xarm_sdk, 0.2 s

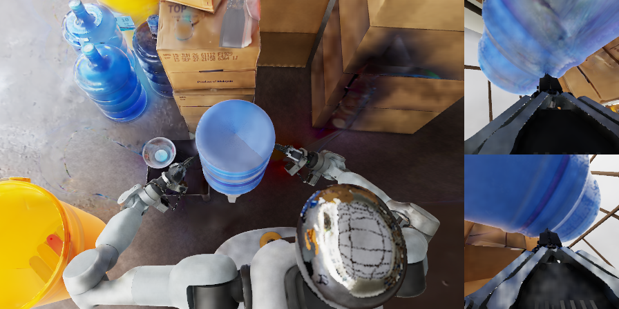R 441 -20 487, 26 86 45, -63 -20 75, 0. L 423 257 493, 48 -83 29, 75 21 -63, 0. Camera 33 169 1514, 35 -4 -94, -10 -99 0
right.set_servo_cartesian([441.2, -20.1, 487.2, 59.0, 29.2, 147.0])
right.set_gripper_position(0)
left.set_servo_cartesian([422.9, 256.8, 492.9, -65.3, 45.9, -131.9])
left.set_gripper_position(0)

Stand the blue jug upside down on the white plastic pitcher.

right.set_servo_cartesian([442.5, -28.0, 490.5, 58.6, 29.5, 146.6])
left.set_servo_cartesian([422.6, 264.5, 493.8, -65.0, 46.1, -131.9])
